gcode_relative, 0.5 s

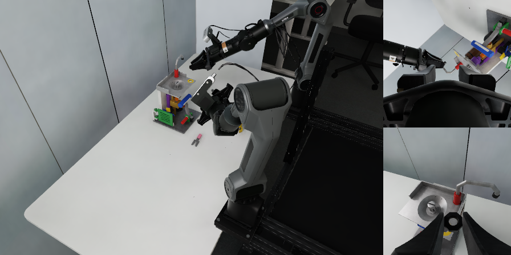R 402 -119 241, 77 38 -52, 42 -91 -4, 25. L 248 31 238, 60 -75 -27, 37 56 -74, 37. Camera -106 758 851, 37 -63 -69, -86 -51 0

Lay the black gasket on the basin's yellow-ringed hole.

T1 G91 G1 X0.1 Y7.7 Z-32.5 A-0.2 B-0.5 C2.5 S0.0
T2 G91 G1 X0.0 Y0.0 Z0.0 A0.0 B0.0 C0.0 S36.8
